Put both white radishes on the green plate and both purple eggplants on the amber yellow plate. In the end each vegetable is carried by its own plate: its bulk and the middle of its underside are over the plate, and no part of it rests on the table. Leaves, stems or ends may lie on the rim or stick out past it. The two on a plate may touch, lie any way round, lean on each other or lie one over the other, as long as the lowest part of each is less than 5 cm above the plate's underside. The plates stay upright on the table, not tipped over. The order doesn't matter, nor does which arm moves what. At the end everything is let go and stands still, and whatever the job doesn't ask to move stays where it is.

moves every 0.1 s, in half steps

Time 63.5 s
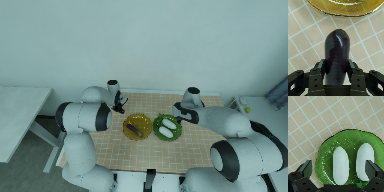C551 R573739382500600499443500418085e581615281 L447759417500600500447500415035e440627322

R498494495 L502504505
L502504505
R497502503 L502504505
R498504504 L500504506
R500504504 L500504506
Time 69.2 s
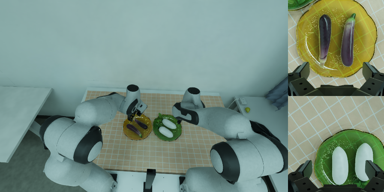C551 R572738382500600500443500418085e581615280 L484739387500600501444500417085e439617295

L482492466498506499500
L488496473498506499500
L489494476498506499500
L490492478498506499500
L492490479
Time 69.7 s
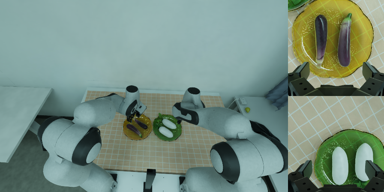C551 R572739382500600500443500418085e581615280 L483740385499600500442500418085e438616294

L492488483
L494490489
L497494492
L499498497
hold
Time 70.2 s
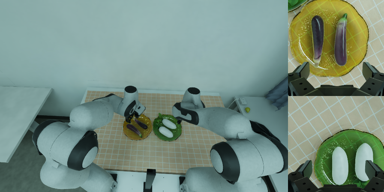C551 R572739382500600500443500418085e581615280 L481738383500600500441500419085e437616291

L506504502
L506504502
L506504502
L506504502
L505504504
L505504504
L503504503
L503504503
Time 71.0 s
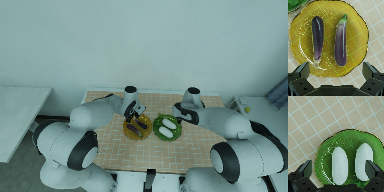C551 R572739382500600500443500418085e581615280 L482738383500600500442500419085e437616291

L502504505
L502504505
L502504505
L502504505
L502502505
L502500505
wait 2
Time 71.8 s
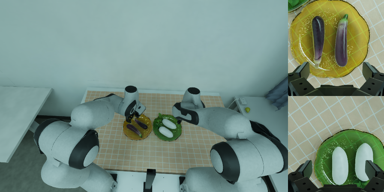C551 R572739382500600500443500418085e581615280 L482738384500600500442500419085e437616292

hold
hold
hold
hold
hold
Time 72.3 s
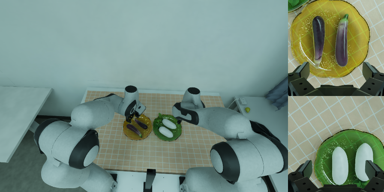C551 R572739382500600500443500418085e581615280 L482738384500600500442500419085e437616292

hold
hold
hold
hold
hold
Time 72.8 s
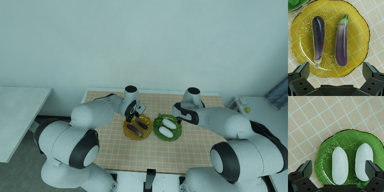C551 R572739382500600500443500418085e581615280 L482738384500600500442500419085e437616292

hold
hold
hold
hold
hold
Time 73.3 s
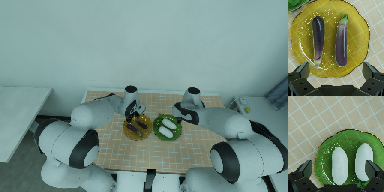C551 R572739382500600500443500418085e581615280 L482738384500600500442500419085e437616292

done
